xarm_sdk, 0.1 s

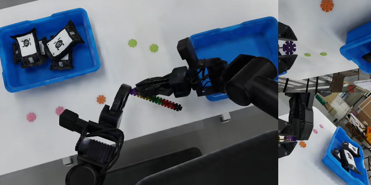R 357 -10 114, 18 87 -46, 68 -45 -58, 11. L 364 37 101, 67 -47 -57, 47 -33 82, 31. Camera 149 49 1008, 21 -6 -97, -26 -97 0
right.set_servo_cartesian([356.9, -9.7, 114.4, -128.9, -42.2, 16.6])
right.set_gripper_position(91)
left.set_servo_cartesian([364.0, 37.1, 100.6, 125.0, -0.1, 54.7])
left.set_gripper_position(254)

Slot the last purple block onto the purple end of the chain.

right.set_servo_cartesian([362.0, -15.5, 124.6, -129.7, -42.2, 17.2])
right.set_gripper_position(130)
left.set_servo_cartesian([369.2, 43.1, 101.9, 124.9, -0.5, 55.1])
left.set_gripper_position(130)
